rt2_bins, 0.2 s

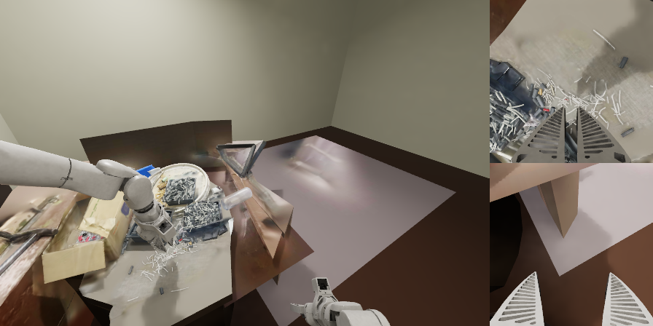R 432 -216 -152, 50 2 -87, 1 -100 -2, 119. L 536 321 62, 18 -2 -98, -80 57 -16, 20. Base. Camera 40 23 698, 87 1 -49, 1 -100 0

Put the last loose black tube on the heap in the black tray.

0 128 128 128 128 128 128 2 67 120 118 133 152 74 212 128 128 128
